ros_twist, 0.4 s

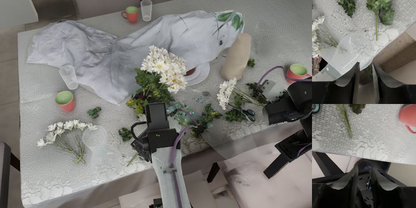R 113 -277 115, 54 -45 -71, 19 -76 62, 21. L 217 292 138, 51 1 -86, -81 -33 -48, 22. Camera -120 410 867, 52 -28 -81, -48 -88 0

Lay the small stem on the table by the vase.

finished: true
